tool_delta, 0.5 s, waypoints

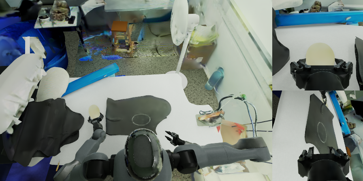R 229 1302 370, -62 51 60, -3 -78 63, 44. L -394 1406 588, -33 48 81, 93 0 37, 95. Camera 1412, -1 86 51, 100 1 0

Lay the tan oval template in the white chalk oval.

R501500501500500500501 L531552452472501515466
